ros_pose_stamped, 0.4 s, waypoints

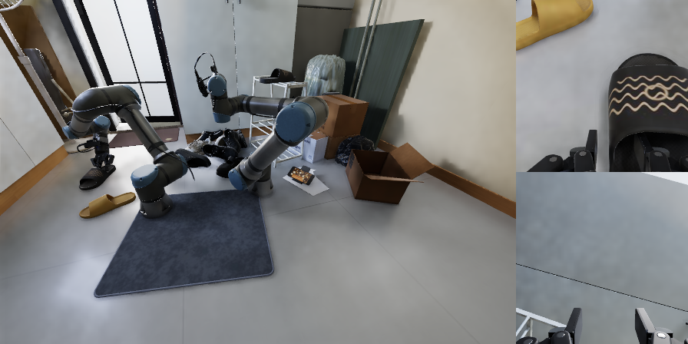R 296 -130 563, 99 -12 -4, 7 26 96, 52. L 421 633 54, -71 0 -70, 15 98 -15, 39. Camera -847 3 700, 80 -25 -54, -30 -95 0
right_pose: {position: {x: 0.2962, y: -0.1303, z: 0.5633}, orientation: {x: 0.470, y: 0.546, z: 0.387, w: 0.575}}
right_gripper: {position: 0.0524}
left_pose: {position: {x: 0.4206, y: 0.6330, z: 0.0541}, orientation: {x: -0.097, y: -0.917, z: 0.042, w: 0.385}}
left_gripper: {position: 0.0386}

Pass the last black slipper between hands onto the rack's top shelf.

right_pose: {position: {x: 0.2961, y: -0.1304, z: 0.5633}, orientation: {x: 0.470, y: 0.547, z: 0.387, w: 0.575}}
right_gripper: {position: 0.0520}
left_pose: {position: {x: 0.4128, y: 0.6335, z: 0.0498}, orientation: {x: -0.097, y: -0.917, z: 0.041, w: 0.384}}
left_gripper: {position: 0.0345}
